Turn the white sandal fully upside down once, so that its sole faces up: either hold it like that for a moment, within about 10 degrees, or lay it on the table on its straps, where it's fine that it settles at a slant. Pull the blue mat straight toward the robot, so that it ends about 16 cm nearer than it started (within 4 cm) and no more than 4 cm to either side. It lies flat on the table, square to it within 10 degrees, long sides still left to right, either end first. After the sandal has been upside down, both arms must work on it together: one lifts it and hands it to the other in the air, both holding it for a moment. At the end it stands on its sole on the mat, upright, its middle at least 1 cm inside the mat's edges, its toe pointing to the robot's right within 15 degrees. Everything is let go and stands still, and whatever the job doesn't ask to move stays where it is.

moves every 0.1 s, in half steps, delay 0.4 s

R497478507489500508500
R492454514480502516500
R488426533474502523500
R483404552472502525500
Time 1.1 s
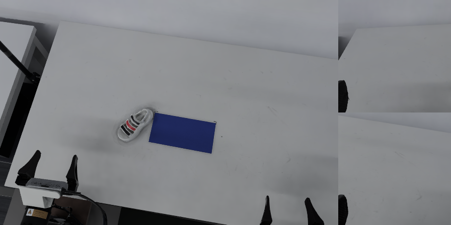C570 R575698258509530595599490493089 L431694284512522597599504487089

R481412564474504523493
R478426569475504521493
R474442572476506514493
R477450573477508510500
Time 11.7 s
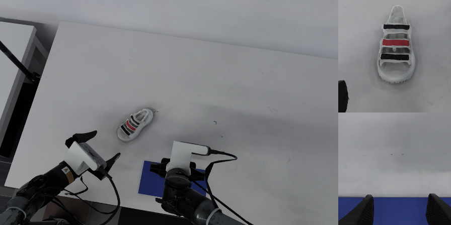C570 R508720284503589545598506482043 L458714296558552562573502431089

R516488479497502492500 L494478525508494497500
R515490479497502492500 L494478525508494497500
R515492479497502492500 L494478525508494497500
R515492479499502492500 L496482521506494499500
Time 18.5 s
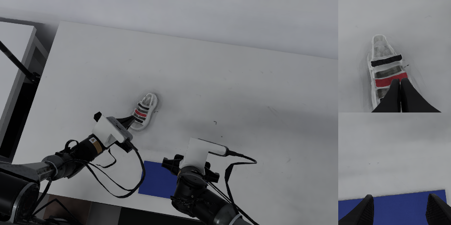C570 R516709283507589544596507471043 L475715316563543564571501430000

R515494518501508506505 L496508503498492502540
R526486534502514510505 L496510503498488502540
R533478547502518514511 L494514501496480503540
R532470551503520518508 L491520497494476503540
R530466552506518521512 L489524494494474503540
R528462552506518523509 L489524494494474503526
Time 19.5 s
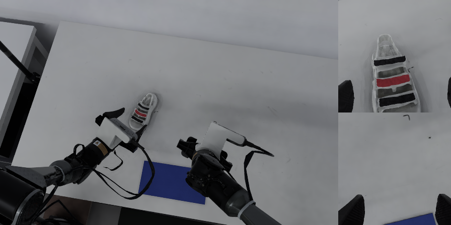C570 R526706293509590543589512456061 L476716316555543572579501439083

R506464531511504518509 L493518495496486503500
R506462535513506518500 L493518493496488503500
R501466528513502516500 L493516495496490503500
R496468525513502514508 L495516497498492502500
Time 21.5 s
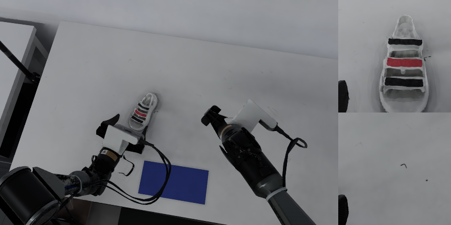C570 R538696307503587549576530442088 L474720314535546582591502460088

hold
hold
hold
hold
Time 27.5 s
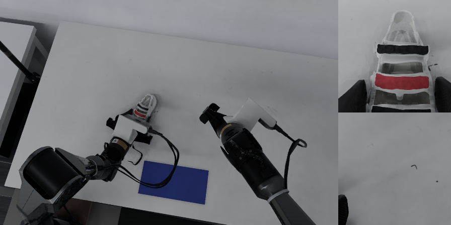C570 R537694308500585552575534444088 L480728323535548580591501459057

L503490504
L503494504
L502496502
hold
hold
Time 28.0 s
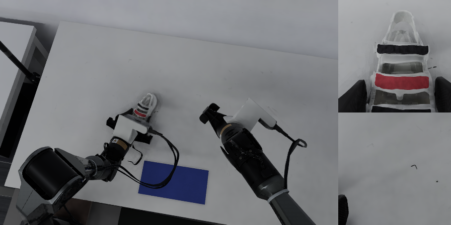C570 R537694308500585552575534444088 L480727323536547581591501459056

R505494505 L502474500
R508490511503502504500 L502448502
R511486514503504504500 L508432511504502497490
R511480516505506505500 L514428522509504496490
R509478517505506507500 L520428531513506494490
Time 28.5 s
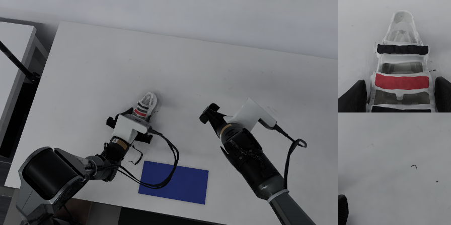C570 R537694308500585552575534444088 L480726324536545581591501459056

R511478516505506507500 L523426538517508493490
R511476518506506509500 L528426540519510493490
R510474521506504509500 L530424541523510492490
R507478517505502507500 L522442531517508493490
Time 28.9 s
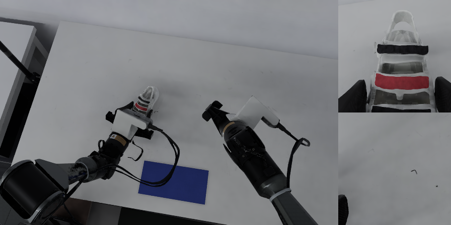C570 R539693309500585553574535443088 L482715325539541583591500458056

R507478515505502507500 L520436531519508493490
R507476517507504507500 L520424533523508490490
R508472521508506509500 L523408537526510489490
R505476517507504507500 L517422529523508490490
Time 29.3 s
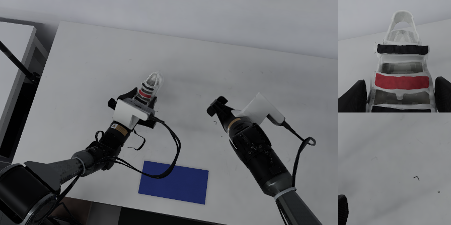C570 R541691311500584555571538442088 L486704331544530584588501453056

R507474517508504509500 L515418528525508489490
R507472519508504509500 L513412528527508491490
R508468521510504508500 L514398530531508490490
R505472517510502508500 L510414523525506491490
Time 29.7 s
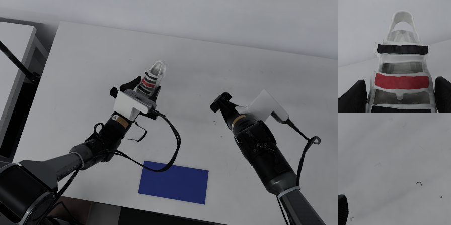C570 R542688313499583556570541441088 L489695336550520584586502449056

R505472517510502508500 L507412519525506491490
R506468519510504508500 L506406519527508491490
R508464523510504508500 L506392519533508490490
R506468519510504508500 L505408515527506491490
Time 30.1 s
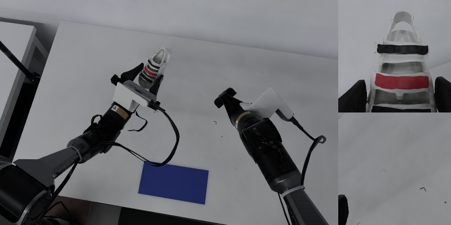C570 R544686315499581558567544440088 L491684340554508583583506445056

R507468517510502508500 L502406510527506493490
R507466519510502510500 L497402509529508493490
R508460523512504510500 L499390508533508494490
R504464520512502508500 L497408507527506493490
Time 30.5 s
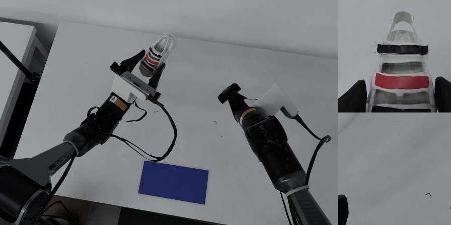C570 R546683317498579561565547441088 L493673343558497581581511442056

R504462520512502508500 L494408503527506493490
R504458520514502510500 L490402500528506495490
R506452523516502511500 L489390498532508496490
R504448524516502511500 L487384494536508498490
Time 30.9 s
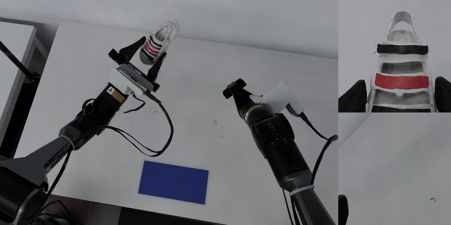C570 R548680319498578563563550441088 L494661345563485576578518440056

R504446524516502511500 L486384490536508498490
R504448522516502511500 L484394489534506498490
R504446522518500511500 L481396487533506500490
R502442522518500511500 L479396484533504504490
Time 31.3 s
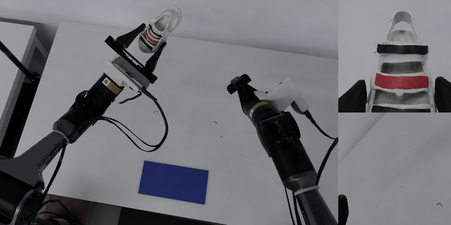C570 R549676321497575566560554442088 L494648345567474569574528439056

R500444520518500511500 L479408485529502503490
R500438520520500511500 L476406480531502505490
R500432522523500512500 L474400478534502508490
R498424523523498512500 L469400475537500514490
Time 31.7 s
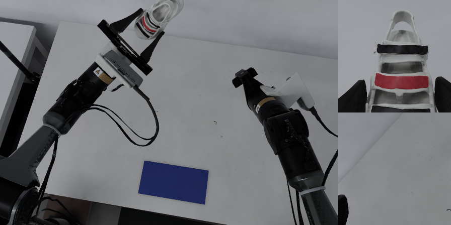C570 R551671323495571570558559444088 L493634343573463558568543441056

R496420523524498512500 L467402473537500516490
R491424520524498512500 L472432489555478521490
R491432516522498510500 L477460506563460521490
R492442514518498511500 L480478524556454516490
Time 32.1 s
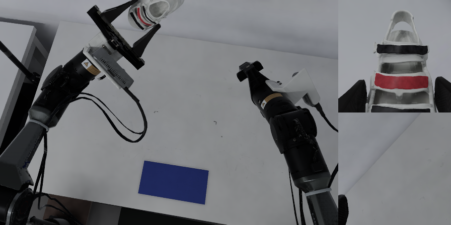C570 R552665325494567574555564447088 L492620338580458544560561448056

R492446514518498509500 L480484534553452513490
R492450512518498509500 L478484536551454511490
R492450512518496509500 L478482536553452511490
R492452512516496509500 L478482536540458505490
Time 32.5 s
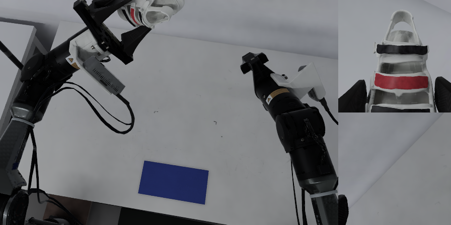C570 R551657327491561579553569452088 L490611332585459532549584477056

R492452512516498507500 L476482537546454508490
R492452512516498507500 L476484537555450512490
R492454510516498507500 L477484539555450512490
R494460509514498508500 L477484539568442516490
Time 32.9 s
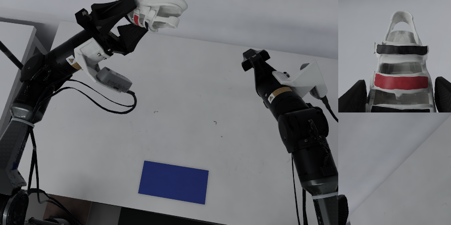C570 R551654328489559580553572454088 L490611331586459531538591516056

R494464509514498508500 L477482539581436522490
R494466509513498506500 L477482539592430526490
R496466509513498506500 L477484539594428528490
R496466509511498506500 L477484541596426527490
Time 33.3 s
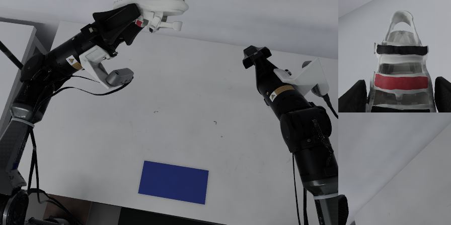C570 R550652328489557581552573456088 L490611331586459531520582554056

R496468509511500506500 L477484541596426527490
R495472507511500506500 L475484541561444513490
R497484505507500505500 L475484543524462500490
R498492502 L475484543500476490490
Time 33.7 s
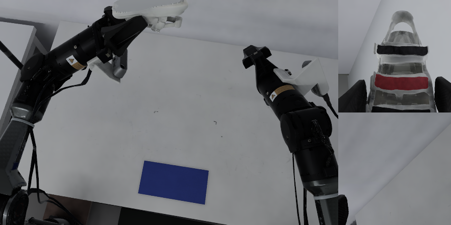C570 R550651328488556582552574457088 L490611331586458529487537592056

L475484543492482487490
L475484543489482486490
L475484543487482486490
L477486541489484486490
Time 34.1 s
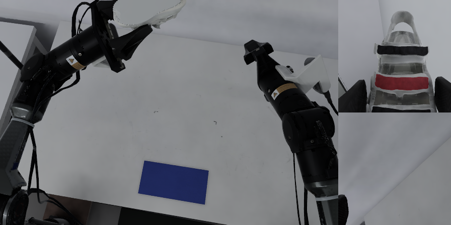C570 R550648329486552584551577461088 L490610331586458529467496594056

L481488532490488490490
L487492521495494493490
L494496511
L499500504
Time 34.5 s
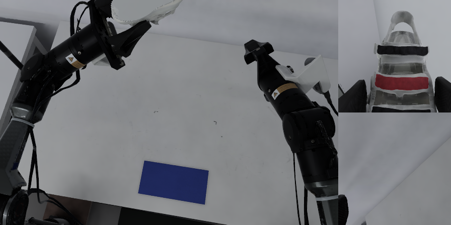C570 R550648329486552584550577461088 L489609333584457532463498593056

hold
hold
hold
hold
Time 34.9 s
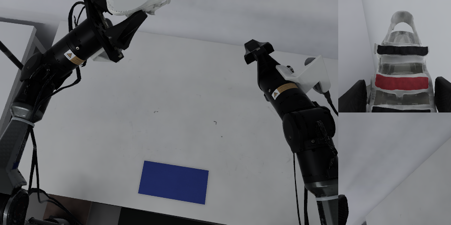C570 R550648329486552584550577461088 L487608336581455537459502591056

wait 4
L502500498463522484490
L502500498427542468490
L502500498401558457490
L500500498392562452490
L500500498390564451490
L502500498388566451490
L507496493420546451490
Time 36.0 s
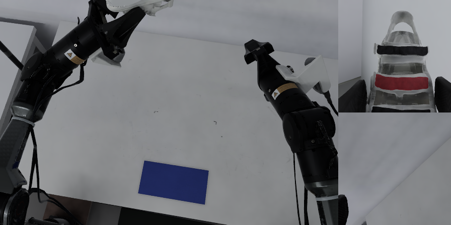C570 R550648329486552584550577461088 L487608336581455538473528592056

L514492489449524454490
L516496489468506457490
L517500491472500458490
L513510492471496463490
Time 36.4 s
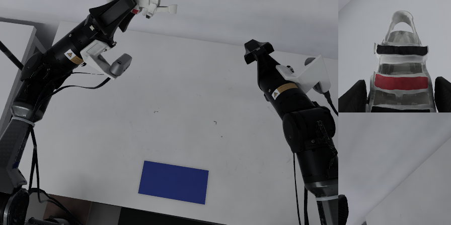C570 R550648329486552584550577461088 L487609337580455539516579559056

L511518492472494467490
L510530490470492471490
L512536488471492475490
L511546484469494477490
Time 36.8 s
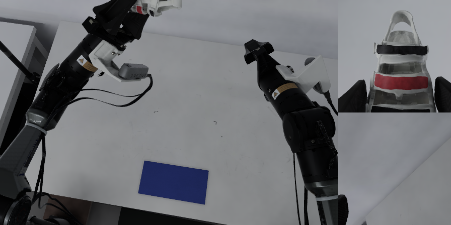C570 R550648329486552584550577461088 L490610337569445547539583539056

L513550479470494481490
R475500496500494500500 L513556473471494485490
R448500491498488500500 L515558471472494489490
R424500485498484500500 L514556467477496494490
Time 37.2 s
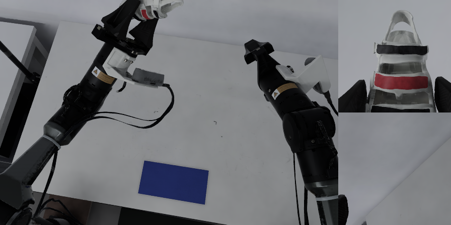C570 R550648329486552584550577461088 L492617338556447564552582523056

R413504481496482499500 L514554465479496498490
R413512477494482499500 L513550461482498499490
R416514476491482497500 L515548459484498501490
R418516474491482497500 L515546457487500504490
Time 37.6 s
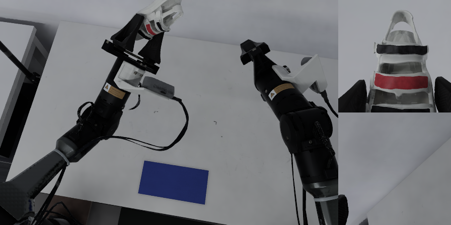C570 R546647329483551584551578463088 L493631338546461580560580505056

R420516472491484497500 L515544457489500506490
R447516479493490497500 L512516463501502508490
R454516480493490495500 L512510465503504508490
R458516481493490495500 L512506465506504509490
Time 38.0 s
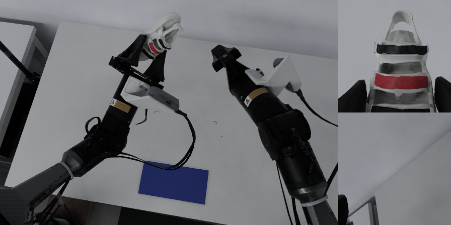C570 R530646325473551582554578469088 L494646335541478589563577490056

R456516480495490495500 L514508465504504509490
R469516483495494495500 L513498471508506509490
R473516487495496495500 L513492473512506510490
R477516488495496495500 L513488473514506510490
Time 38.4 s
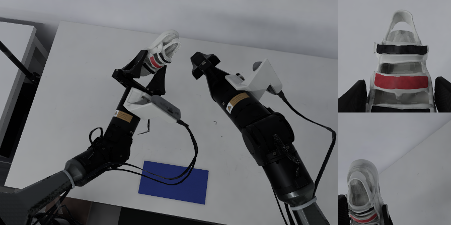C570 R520646321467552579556578472088 L493655331538491592563575481056

R480516489495496495500 L513488473514506510490
R482516489495496495500 L514486475514506510490
R484514491495496495500 L512482477516508509490
R484514491495498495500 L513482479516508511490
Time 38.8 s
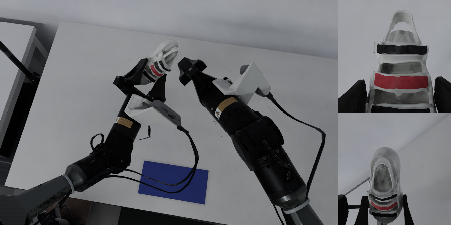C570 R514646318463553577557578474088 L493661329537498593563574476056

R484514491495498495500 L515482479516508511490
R486516492495498495500 L516482479516508511490
R493516495495498495500 L515476481518508509490
R497516496495500495500 L515472483520508509490
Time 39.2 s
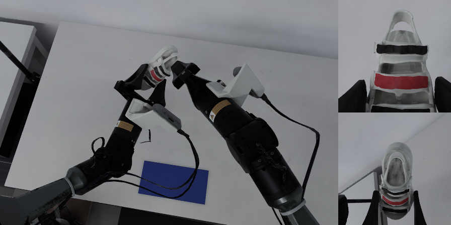C570 R511646317461553575558578476088 L493664327536502593563573474056

R500514498495500495500 L516468485520510511490
R500514498 L516466485522510510490
R500514498 L516468485522508510490
R500516498 L514466487522508510490
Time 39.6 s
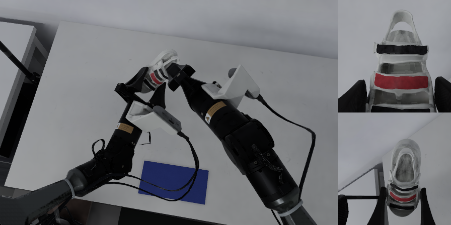C570 R509646316460553575559577476088 L493666326536505593563572472056

R500514498 L514468487522508508490
R500508498 L512472490518508507490
R502504500 L511480492513506506490
L509490494507504503490
